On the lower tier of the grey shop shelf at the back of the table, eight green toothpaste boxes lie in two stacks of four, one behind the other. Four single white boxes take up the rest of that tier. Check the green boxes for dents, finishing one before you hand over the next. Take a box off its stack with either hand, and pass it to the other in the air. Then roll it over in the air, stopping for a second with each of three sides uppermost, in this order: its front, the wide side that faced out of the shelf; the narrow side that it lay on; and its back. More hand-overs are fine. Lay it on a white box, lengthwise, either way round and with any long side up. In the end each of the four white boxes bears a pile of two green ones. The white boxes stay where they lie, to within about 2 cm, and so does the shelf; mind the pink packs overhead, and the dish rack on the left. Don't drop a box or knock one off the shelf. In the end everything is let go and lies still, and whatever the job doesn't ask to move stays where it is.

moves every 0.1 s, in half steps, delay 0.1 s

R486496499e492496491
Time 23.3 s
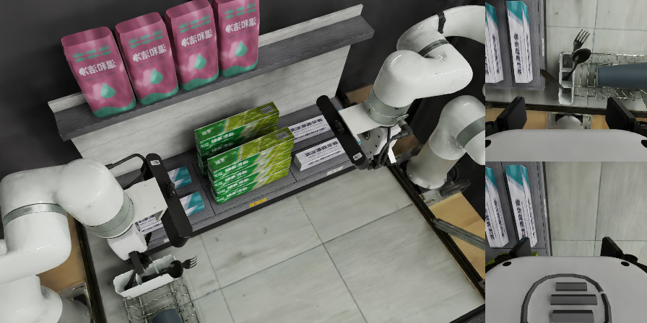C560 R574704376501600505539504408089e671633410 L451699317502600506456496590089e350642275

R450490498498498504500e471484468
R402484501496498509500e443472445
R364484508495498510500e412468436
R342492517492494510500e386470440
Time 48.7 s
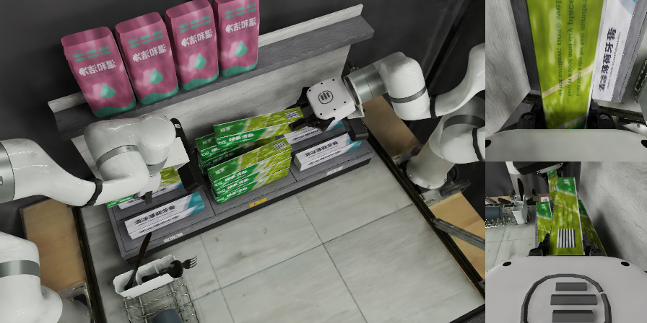C560 R531705400412540476474500597036e671634381 L437725363466593509461477589039e382627293

L493522519
L493522519
L493522519
L493522519
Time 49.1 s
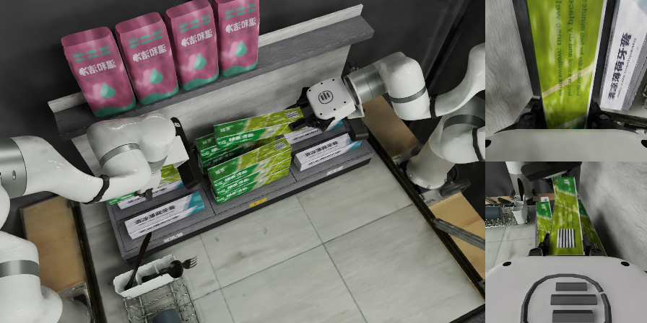C560 R531705400412540476474500597036e671634381 L436729367466593509461477589039e385627295

L493522519
L493522516
L493522516
L494524513
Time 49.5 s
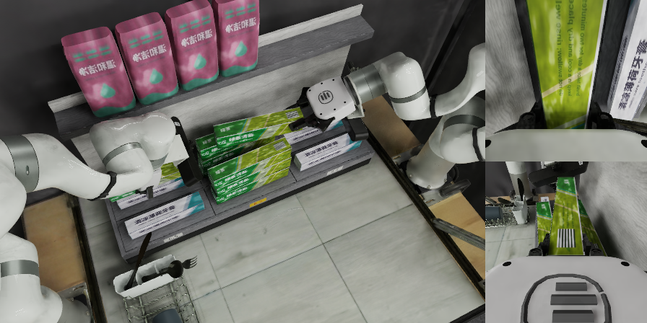C560 R531705400412540476474500597036e671634381 L435734371466593509461477589039e389627296

L494526509
L495524503
L498520501
L500514500501498502490
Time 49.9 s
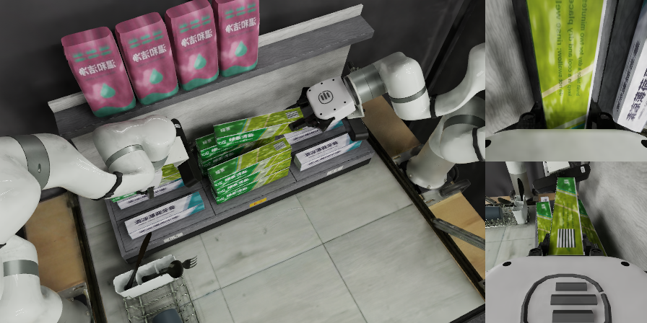C560 R531705400412540476474500597036e671634381 L435738372465593509461477589039e392627297

L497512499
L499508498
L499502498
L500500500500500500535
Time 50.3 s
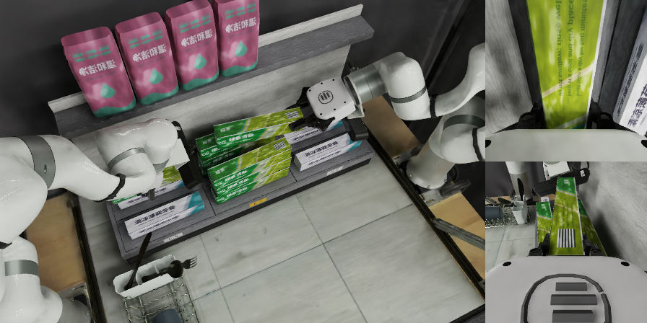C560 R531705400412540476474500597036e671634381 L435740372465593509460476589039e393627298

L500500500500500500535
L500500500500500500527
L500500500500500500509
hold
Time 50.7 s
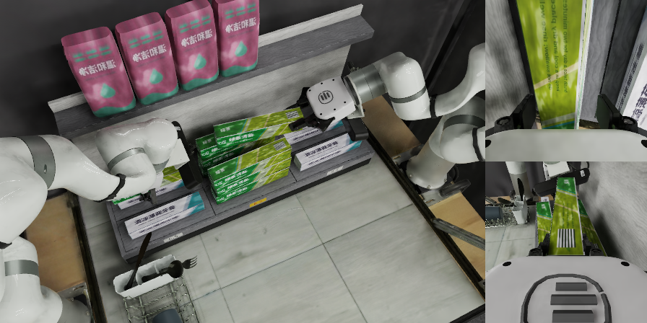C560 R531705400412540476474500597036e671634381 L435740372465593509460476589072e393627298

hold
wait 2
R500500500497500499490 L501488497
R502500499493500497490 L502478496
R500500500487502494490 L507472496
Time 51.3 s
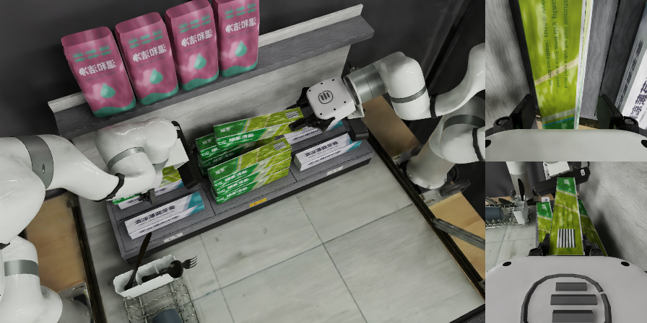C560 R531705400412541475474502596036e671634382 L434738372464593509460476589072e392627297

R500500500483504492490 L506472494
R499498498480506491490 L506472494
R498496497478506490490 L506472494
R496494493478504490490 L508474490
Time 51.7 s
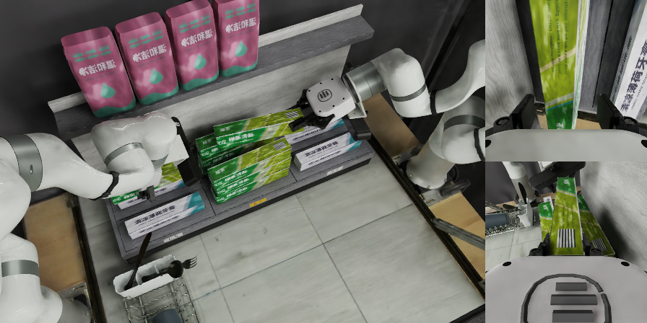C560 R531705399414543472478519596035e671634384 L435732370464593509460476589072e389627296

R495490491479504489490 L510476489
R489478474479504489490 L519464477502502499517
R483466457478504490490 L528452465502500499517
R484472458479504489490 L531462470501502497512
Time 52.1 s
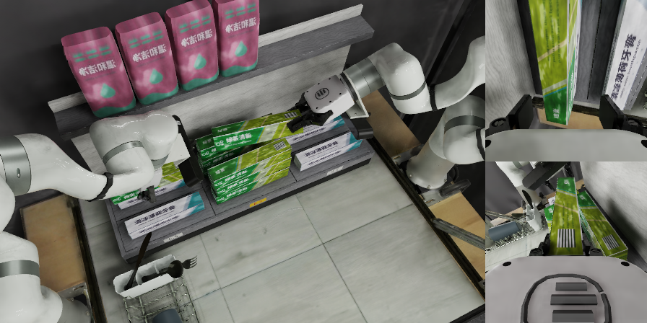C560 R529701394417545468484536592035e671633386 L438725365464593509460476588085e386627294

R490482471480504491490 L524478481
R491486477480504491490 L519486486
R492488479478504490490 L522488486
R490488480478504490490 L522488486507500500500
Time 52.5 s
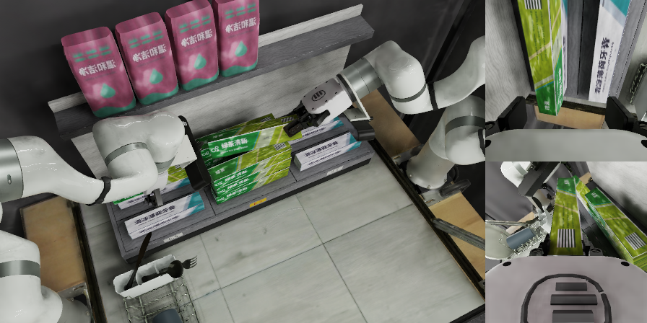C560 R528698388419546463491552585035e671633388 L443721362465593510461476589088e384627293

R491488482479504489490 L523490488514500501500
R493486481479504489490 L524490485527502502500
R493488481478504490490 L522490486536500502500
R491488482478504490490 L525490483536502502500
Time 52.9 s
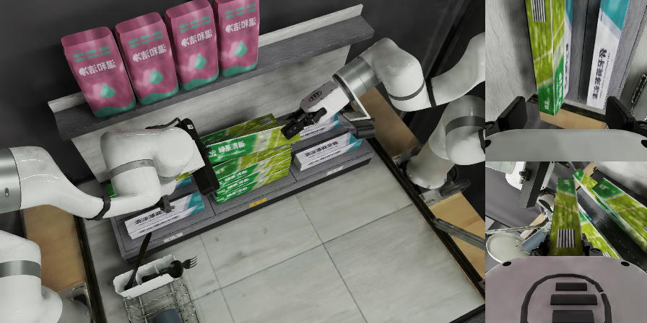C560 R526696384422546458498565576034e670632389 L447719360464589527459459582088e383627292

R492488484479506489490 L522488486537502503500
R494486487479504489490 L522488486537504503500
R494486487479504489490 L521486488537502503500
R492476486479506489490 L534472486537502503500
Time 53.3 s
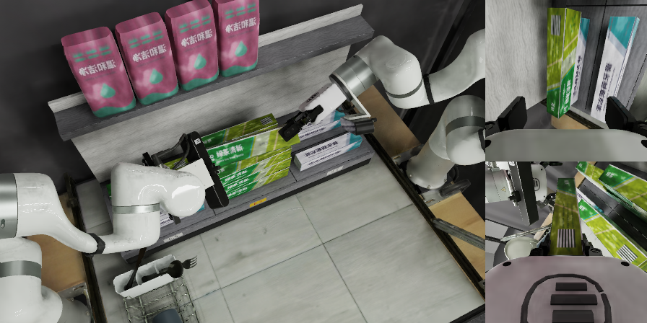C560 R525693381424546454508577564034e669632389 L452715359463577551459437566088e383627290

R492466479479504489490 L549460484537502503500
R489450474478504490490 L570442481539502502500
R486440469479504492490 L583430478539502502500
R485434464479504492490 L592424474539504502500
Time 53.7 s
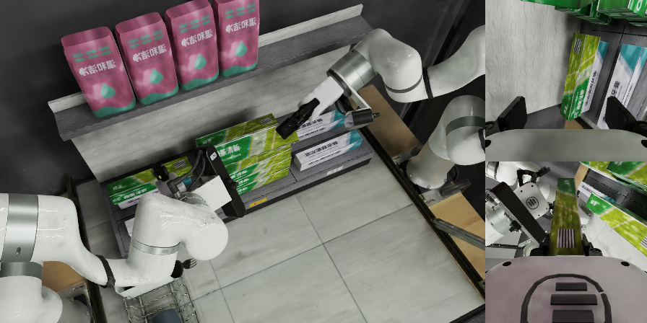C560 R524686377426545450516584551034e669632390 L461705356461561569461421547088e390627290

R487436463480504491490 L592426474537502503500
R487434463480504491490 L594426473536502502500
R487434463479504492490 L592428474536502502500
R485434464479504492490 L592428474538502500485
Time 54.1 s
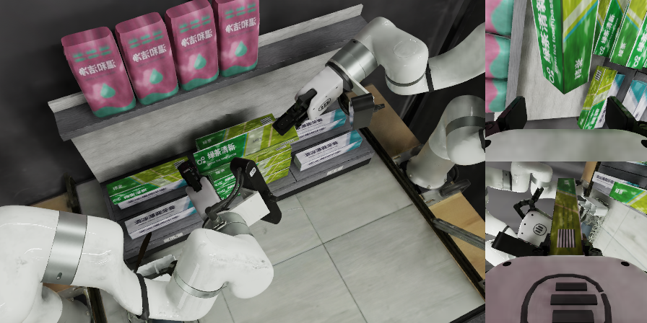C560 R521671368428542445526590534034e668632389 L481686351460534585463409519088e409628291

R485438464480504491490 L592428474538500500485
R488448472480504491490 L575442478536500502489
R490458476481504493490 L563456480536500502500
R499460461487502494490 L552450485527500502500
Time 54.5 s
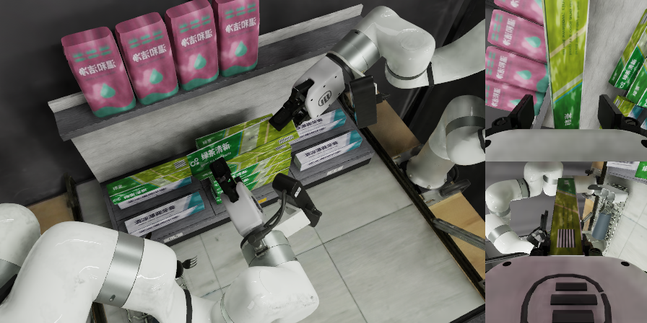C560 R519662362429539442533592521034e668632389 L495673347460511591463407495074e423632291

R510456440492500495490 L548440487518500503500
R516458441 L526448493509500499500
R519466454 L508472498
R515478470 L498480501
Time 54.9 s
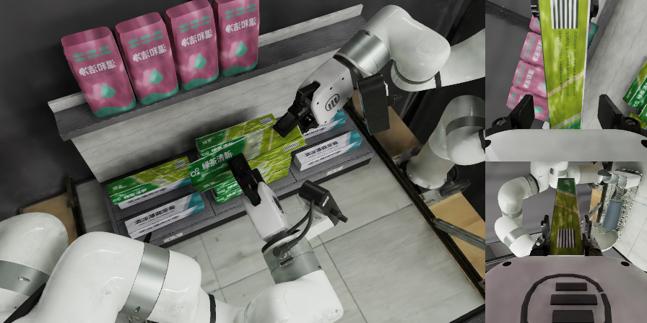C560 R521654352429538440536592516034e669632388 L503663345460500592465408484074e430636289

R508484479 L500486500
R504492491 L500492500500500500460
R501496497 L500498500500500500460
L500500500500500500463
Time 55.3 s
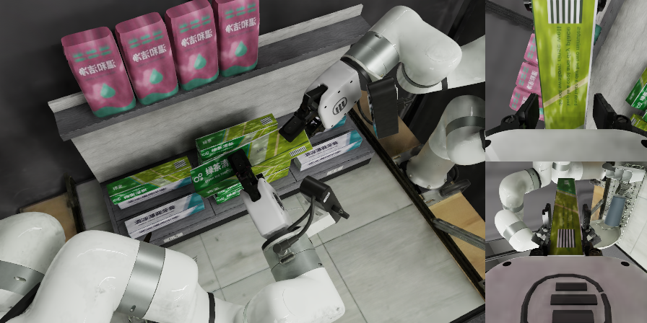C560 R522652349429538440535592516034e671633387 L503660345460500592464408485044e429635289

L500500500500500500482
L500500500500500500488
L500500500500500500488
L500500500500500500488
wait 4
R500500500500500500540
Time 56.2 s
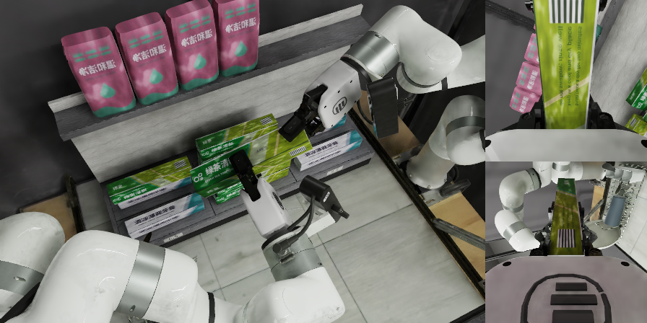C560 R522652349429538440536592516034e671633387 L502660345460500592464408484039e429635289

R500500500500500500540
R510496508500500500539
R518494515500500500520
R520490518500502500508
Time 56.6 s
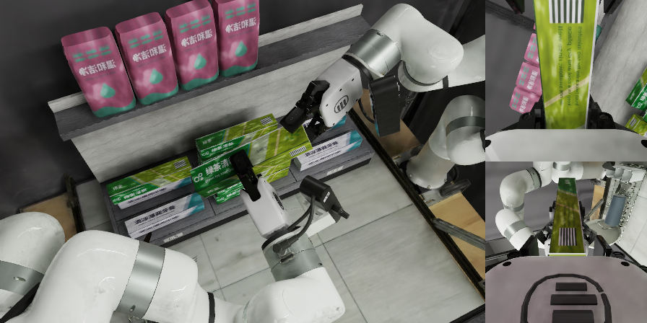C560 R524650350429537440535592516079e672634387 L502660345460500592464408484039e429635289

R520492518
R520490518
R521492520
R520492518
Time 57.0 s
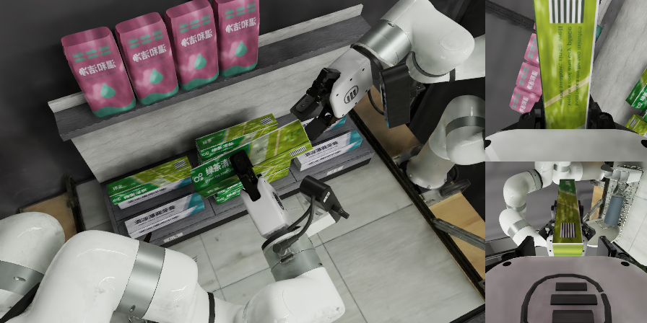C560 R528648353429538440536592516081e677636386 L502660345460500592464408484039e429635289

R518492517
R517500516503498501492 L500500500496500509490
R517508516504494500492 L500500500492500521490
R514512515510490497494 L500500500486500534490
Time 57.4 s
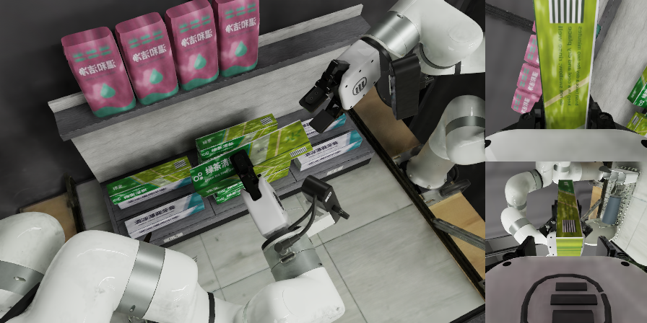C560 R531647356430538440535592518077e679638386 L502660345460500592470406487039e429635289

R514510515514486496500 L500500500480500545490
R514508515515484498500 L500500500484500535490
R513508518517484497500 L500500500490500525490
R512508516517484497500 L500500500494500513490
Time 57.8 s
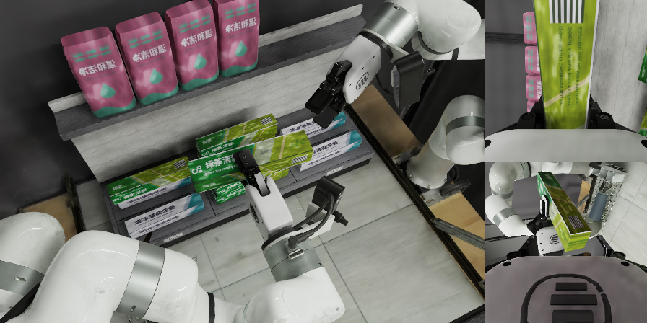C560 R535650359439548437535587534073e678637387 L502660345460500592499400499039e429635289

R512506516518482499500
R514508515517482497500
R512506516517484497500
R512506516518482499500
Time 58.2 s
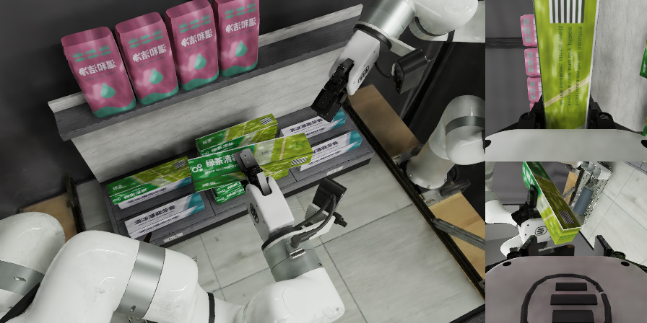C560 R538652362448557436531582548073e675635388 L502660345460500592500400500039e429635289

R511506514517482497500
R511506514517484497500
R513506513517482497500
R514508515517482497500
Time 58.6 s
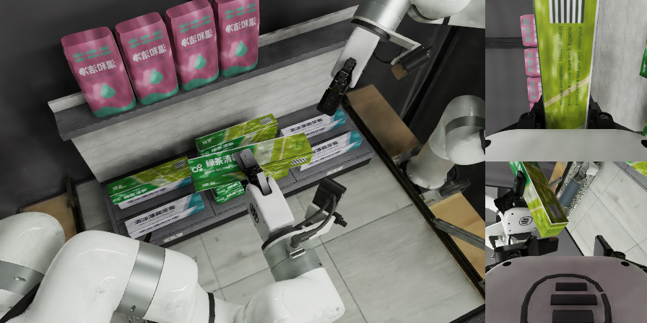C560 R542654366459568439525573564073e671633390 L502660345460500592500400500039e429635289

R511508514517482497500
R513506513515484498500
R513506513515486498500
R509504506511488498500
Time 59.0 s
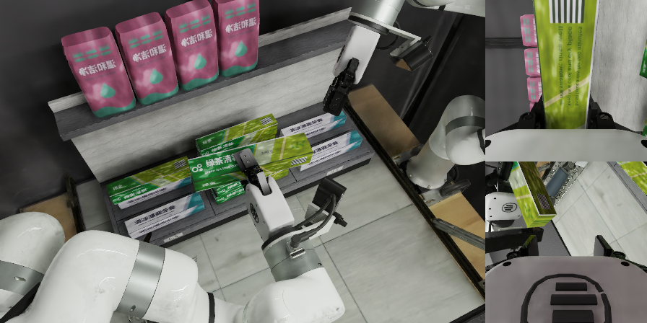C560 R544656368467575443518565574073e668632391 L502660345460500592500400500039e429635289

R503502501507492500500
R505504504506494499494 L494508494493500497490
R509508506506494499494 L488518488486500497490
R508510509511490498495 L484518486475502494490
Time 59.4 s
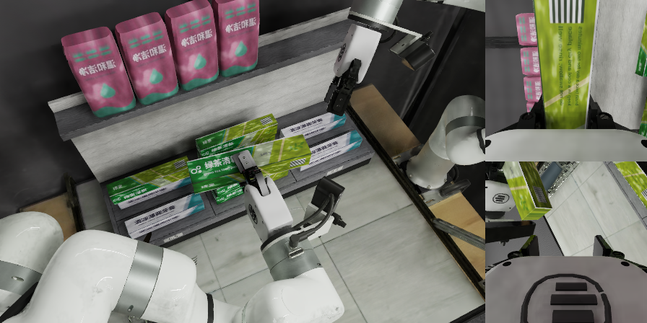C560 R546657370471579446514559579069e667631391 L501662344460505591499400505039e427634289

R511510510514486496500 L484520486467504492490
R510508508515484498500 L484512486466504490490
R509508506517482497500 L484514486464502491490
R509508506517482497500 L486514488464502491490
